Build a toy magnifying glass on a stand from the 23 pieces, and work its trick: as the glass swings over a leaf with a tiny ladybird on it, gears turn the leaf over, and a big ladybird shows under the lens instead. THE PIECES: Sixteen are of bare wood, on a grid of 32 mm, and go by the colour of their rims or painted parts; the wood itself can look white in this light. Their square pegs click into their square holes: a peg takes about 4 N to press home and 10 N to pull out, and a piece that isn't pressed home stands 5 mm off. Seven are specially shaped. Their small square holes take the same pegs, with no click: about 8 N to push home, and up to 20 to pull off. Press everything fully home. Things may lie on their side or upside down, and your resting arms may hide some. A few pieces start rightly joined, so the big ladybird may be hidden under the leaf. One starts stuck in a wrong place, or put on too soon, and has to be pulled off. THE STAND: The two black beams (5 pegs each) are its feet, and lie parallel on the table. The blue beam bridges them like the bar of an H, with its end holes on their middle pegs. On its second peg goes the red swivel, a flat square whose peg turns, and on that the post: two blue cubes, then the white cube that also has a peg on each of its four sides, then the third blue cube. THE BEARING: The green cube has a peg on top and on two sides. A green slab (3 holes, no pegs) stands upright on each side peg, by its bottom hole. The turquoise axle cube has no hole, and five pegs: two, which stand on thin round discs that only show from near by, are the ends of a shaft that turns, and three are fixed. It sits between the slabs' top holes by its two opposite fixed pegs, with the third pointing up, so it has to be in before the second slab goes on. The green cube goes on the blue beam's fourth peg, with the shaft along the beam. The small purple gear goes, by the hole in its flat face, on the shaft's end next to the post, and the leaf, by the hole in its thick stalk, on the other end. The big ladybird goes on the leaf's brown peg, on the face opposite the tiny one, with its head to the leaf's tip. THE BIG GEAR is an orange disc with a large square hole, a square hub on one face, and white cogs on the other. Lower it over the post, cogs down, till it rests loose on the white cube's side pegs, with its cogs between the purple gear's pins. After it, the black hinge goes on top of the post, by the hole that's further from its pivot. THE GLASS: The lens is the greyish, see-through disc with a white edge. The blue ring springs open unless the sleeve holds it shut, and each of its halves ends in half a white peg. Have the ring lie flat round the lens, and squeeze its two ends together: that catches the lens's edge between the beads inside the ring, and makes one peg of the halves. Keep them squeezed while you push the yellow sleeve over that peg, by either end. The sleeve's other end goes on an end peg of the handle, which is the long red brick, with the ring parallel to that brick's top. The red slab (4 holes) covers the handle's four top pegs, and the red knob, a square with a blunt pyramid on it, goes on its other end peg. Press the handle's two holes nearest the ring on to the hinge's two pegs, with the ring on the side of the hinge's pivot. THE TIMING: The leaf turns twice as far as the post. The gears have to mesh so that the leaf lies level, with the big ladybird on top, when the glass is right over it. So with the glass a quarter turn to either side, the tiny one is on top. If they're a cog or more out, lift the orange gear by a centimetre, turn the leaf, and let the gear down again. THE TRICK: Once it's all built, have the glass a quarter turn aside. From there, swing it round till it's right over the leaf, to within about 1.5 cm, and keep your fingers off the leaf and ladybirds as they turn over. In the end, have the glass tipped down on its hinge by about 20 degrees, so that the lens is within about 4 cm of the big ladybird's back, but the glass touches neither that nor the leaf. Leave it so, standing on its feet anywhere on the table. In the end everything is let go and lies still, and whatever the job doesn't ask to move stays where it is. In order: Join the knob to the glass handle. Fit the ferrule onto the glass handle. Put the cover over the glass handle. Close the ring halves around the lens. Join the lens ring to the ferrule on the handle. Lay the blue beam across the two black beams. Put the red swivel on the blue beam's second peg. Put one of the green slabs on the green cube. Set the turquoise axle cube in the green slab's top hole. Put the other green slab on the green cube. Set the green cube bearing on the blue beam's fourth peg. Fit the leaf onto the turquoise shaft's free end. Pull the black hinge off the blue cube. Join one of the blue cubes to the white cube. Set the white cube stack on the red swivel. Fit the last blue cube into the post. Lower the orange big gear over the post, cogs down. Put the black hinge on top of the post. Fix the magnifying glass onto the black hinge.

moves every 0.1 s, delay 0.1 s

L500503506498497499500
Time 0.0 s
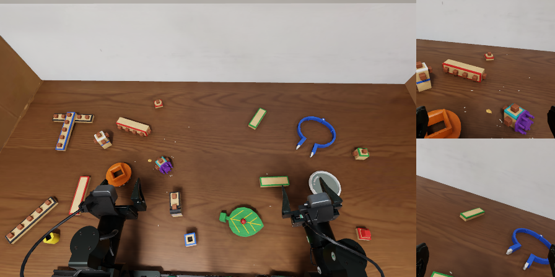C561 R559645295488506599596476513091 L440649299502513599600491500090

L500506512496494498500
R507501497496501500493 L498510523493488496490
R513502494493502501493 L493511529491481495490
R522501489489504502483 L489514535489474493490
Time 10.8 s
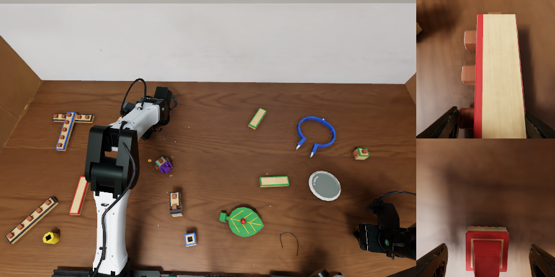C561 R615686268501597526600501492061 L427686363433570524533500594043

R499508501
R498505500
R498503499
R498502498
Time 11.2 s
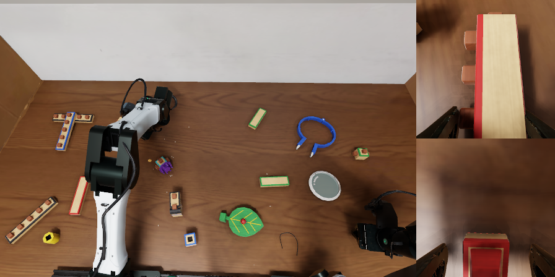C561 R615688269501597525600501492061 L427686363433570524533500594043

R498502498
R498502498
R498502499
R498502498
R498502498
R498502498
R498502498
R498502498
R498501499
R498501499
hold
R498501499
R498501499500500500460
R499501499500500500460
R499500500500500499460
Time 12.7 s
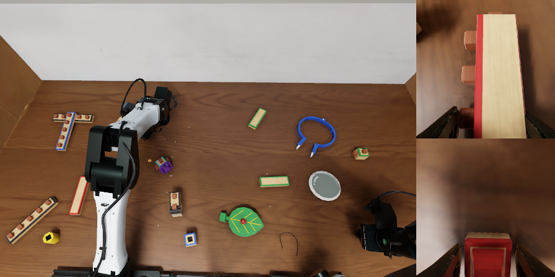C561 R614689269500597525600502492036 L427686363433570524533500594043

R500500500500500499470
R500500500500500500470
R499500500500500500470
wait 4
L501483503502500500490
L501466507504500499490
L507461501504505498490
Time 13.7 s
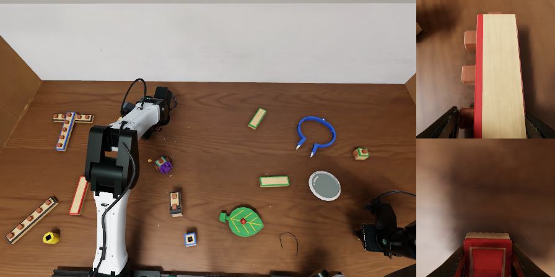C561 R614689269500597525600502492031 L427686363433571523533500594043

L513457497506509496490
L522455487508518493490
L529456481509524491490
L535460474506530490490
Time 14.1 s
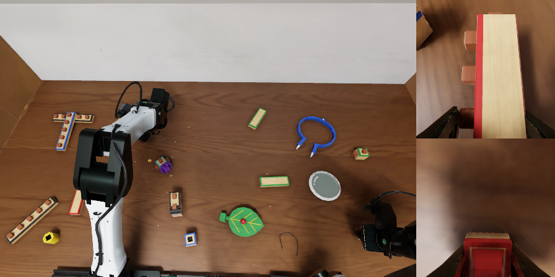C561 R614689269501597525600501492031 L428681358438572531540495591043

L539467472504533490490
L540472472504535490490
L540474472504535490490
L541474472504536490490
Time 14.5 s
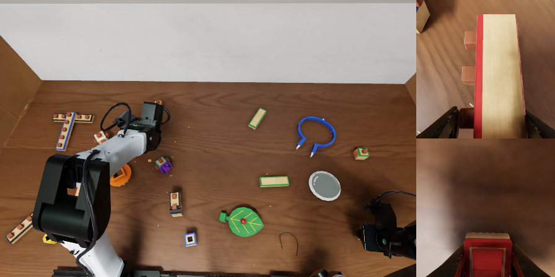C561 R614689269501597525600501492031 L436676349455575549561485578043

L543473473505536489490
R503489501 L543473474506536488490
R506477503501500499490 L542474473507536488490
R501467505500501500490 L543474473508536488490
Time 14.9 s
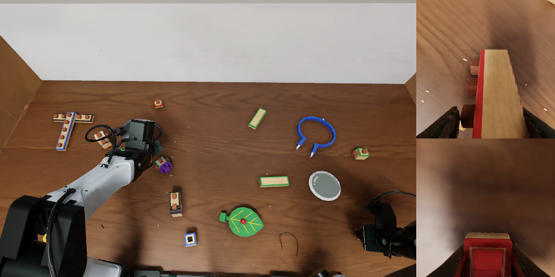C561 R613689268499597524600503492031 L445672336485577562582475552043

R501458511501501500490 L544474472508536488490
R486457514498503505490 L543474471508536487490
R472460515495505510490 L542473471509536487490
R462462517494508514490 L543473469509536487490
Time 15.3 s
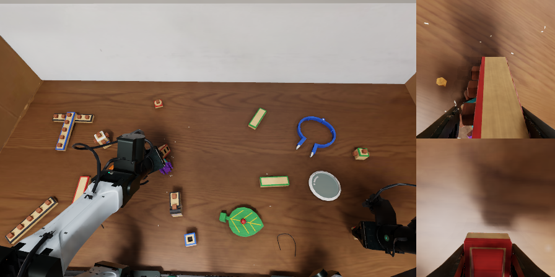C561 R605679268488598518599514492031 L455669325513575565590464524043

R461462518493510515490 L544474467509537487490
R458462520494511516490 L544474466509537486490
R455462522495512517490 L543474463509537486490
R452464522494512519490 L543474462509538486490
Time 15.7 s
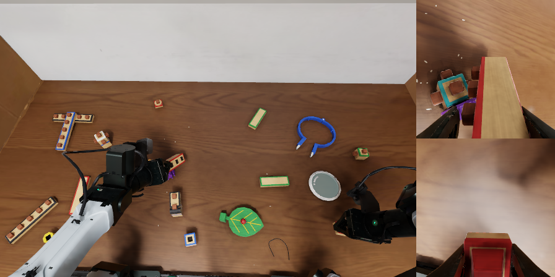C561 R587670270468595504593533485031 L465665315541569559588453494043

R450465523493512520490 L543473461509538485490
R449465523492513521490 L543472460510538485490
R447464523491513523490 L543471458510538484490
R445463523491513523490 L543472457510538484490
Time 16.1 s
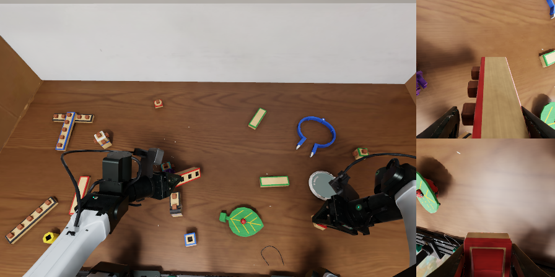C561 R569661273448585495583549473031 L475662304566561543575443466043

R443462524492513524490 L542474457509538484490
R441461524492513525490 L541471458510537483490
R441460524491514526490 L541466460512537482490
R441460524490513526490 L539465461512536482490
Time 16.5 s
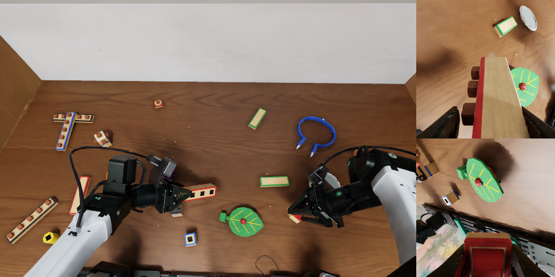C561 R553654276432573490571560463031 L484660294581553524556438445043

R442459524490513526490 L537465461511536482490
R449465518492512522490 L533464467511532482490
R456470512493511519490 L530462474513528482490
R467477505494509513490 L522466479511522484490
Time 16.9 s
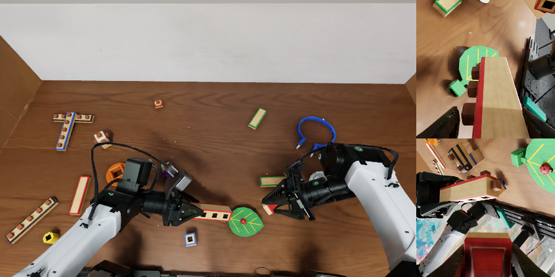C561 R533645281416554489552570451031 L494657281591542495526434429043

R475484499494507509490 L516472482507517486490
R486488500495505506490 L511475489506512489490
R493490501496504505490 L509475494506508490490
R497491503499503504490 L508475498505506491490
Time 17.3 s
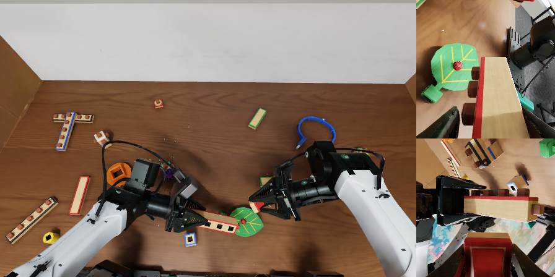C561 R526643281413548491545571446031 L497656276592537484513435425043

R497491503501502504490 L508475499505505491490
R498491503502501504490 L508476499505505491490
R498491502503501503490 L507476499505505492490
R498491503503501503490 L507477498503505492490
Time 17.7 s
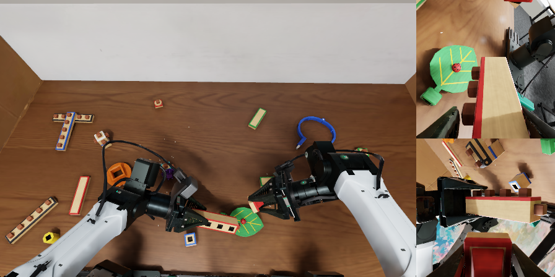C561 R525643281412547491543570443031 L497656276592536484512436424043

R498492503503501503490 L507477498504505492490
R499492503503501503490 L507477498504505492490
R499492502503500503490 L507477498503505492490
R499492502503500503490 L507477498503505492490
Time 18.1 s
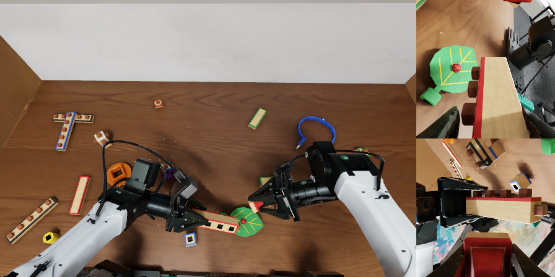C561 R525643281412547492543570443031 L497656276592536484512436424043

R499492503503500503490 L507477498504505492490
R499492503503500503490 L507477498504505493490
R499492503503500503490 L506477498504505493490
R499492504504500503490 L506477498504505493490
R499492504504500503490 L507477499504505492490
R499492503504500503490 L507477500504505492490
R500500500500500500490 L500500500500500500490
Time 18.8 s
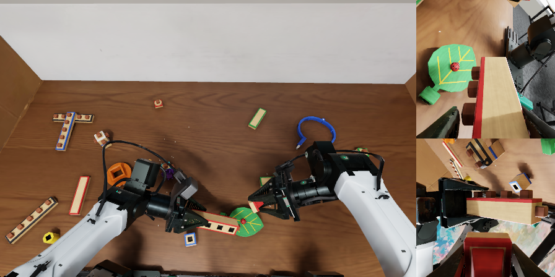C561 R525643281412547492543570443031 L497656275592536483511435425043

hold
L501498499
R500497502 L502494498501502498490
R500497502 L503491498501502497490
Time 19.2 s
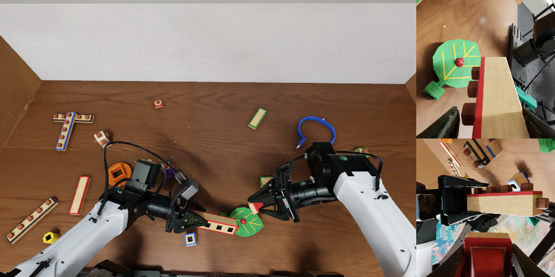C561 R525644280412547491543569442031 L497658275591538484514435425043

R500497502 L503490497501502496490
R500497502 L503489497501502496490
R500497502 L505482496502504493490
R500497502 L507475496503505491490
R500497502 L507475496503505491490
R500497502 L507476496503505491490
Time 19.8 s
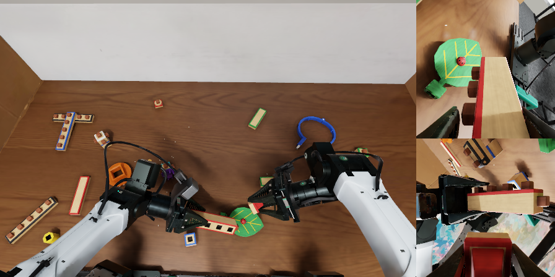C561 R525644280412547491543569442031 L497658276591539484515435425043

R500497502 L506477497503504491490
R500497502 L506477498503504492490
R500497502 L506477498503504492490
R500497502 L506478498503504492490
